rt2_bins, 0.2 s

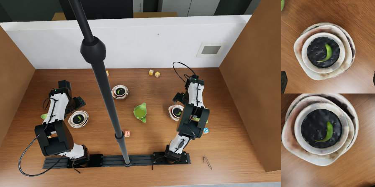R 281 -352 144, 0 0 -100, -63 -77 0, 100. L 274 328 146, 14 11 -98, 65 -76 1, 99. Camera -175 -49 995, 55 -4 -83, -4 -100 2

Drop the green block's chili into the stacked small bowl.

0 128 128 128 128 128 128 1 127 128 128 127 128 128 0
